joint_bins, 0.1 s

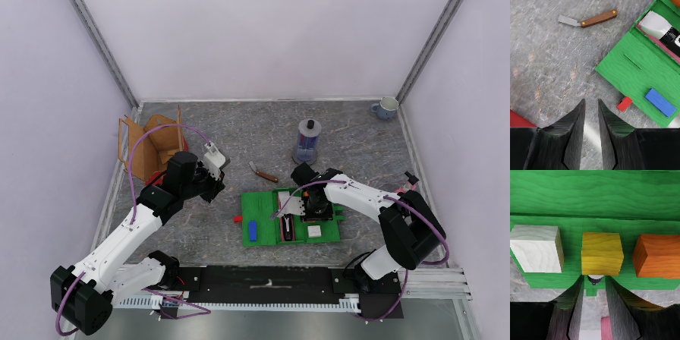R joints 37 89 51 -52 0 -56, 197 -190 43, 0 1 -100, 100 7 0, 22. L joints -28 57 46 -26 13 10, 248 135 178, 57 -57 -59, -70 -71 0, 13. Camera -153 -5 970, 50 4 -87, 2 -100 -4

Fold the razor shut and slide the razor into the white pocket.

128 128 128 128 128 128 88 128 128 128 128 128 128 35
